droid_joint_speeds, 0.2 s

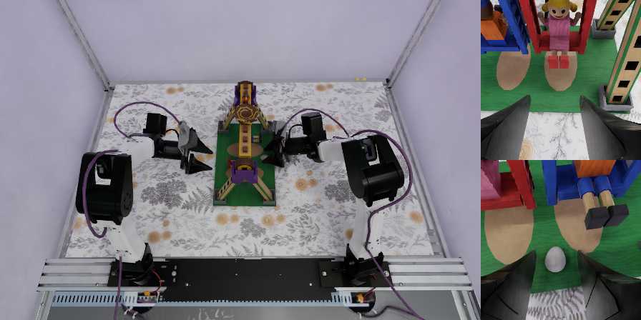R joints 15 116 60 13 -59 -40, 386 -62 40, 14 92 -36, 99 -14 2, 45. L joints -4 104 60 -24 76 69, 335 124 96, 3 -97 -24, -100 -2 -4, 55. Camera -169 11 944, 51 1 -86, 1 -100 -1

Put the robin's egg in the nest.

[0.00, 0.00, -0.01, 0.02, 0.00, 0.01, 0.51, 0.00, -0.01, -0.01, 0.03, 0.00, -0.03, 0.40]
